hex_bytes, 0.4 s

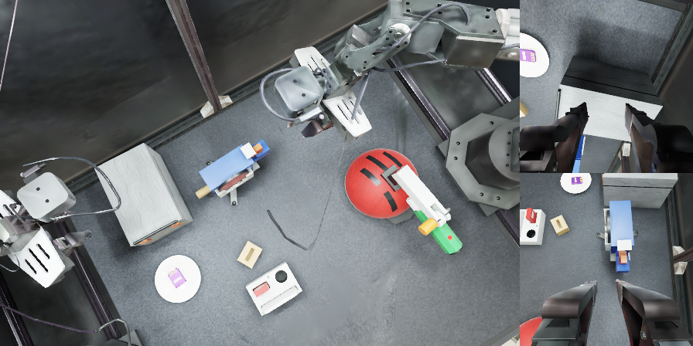R 58 529 163, -47 83 -31, -53 2 85, 19. L -309 560 8, 19 97 18, -69 0 72, 36. Camera 753, 0 99 17, 100 0 0

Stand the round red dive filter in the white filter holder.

7F580A7FF8008008009F5800800800800800800516
